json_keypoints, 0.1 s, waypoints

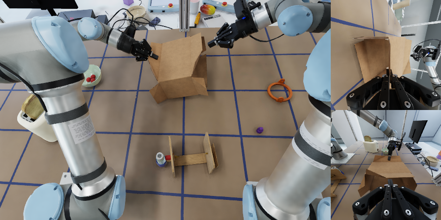R 624 -112 229, 0 82 -57, 100 0 0, 1. L 638 133 146, -19 -89 -41, -2 -42 91, 3. Camera 1 -2 775, 49 10 -87, 6 -100 -8
{"right": {"points": [624.5, -210.9, 297.3, 613.8, -112.4, 228.9, 634.5, -112.3, 228.8]}, "left": {"points": [660.5, 240.2, 195.5, 637.3, 128.4, 156.7, 637.7, 138.2, 135.3]}}

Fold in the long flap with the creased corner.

{"right": {"points": [648.3, -185.1, 300.3, 637.6, -86.6, 231.9, 658.1, -86.6, 231.8]}, "left": {"points": [659.5, 239.2, 196.9, 636.6, 128.3, 156.0, 637.2, 136.7, 137.8]}}
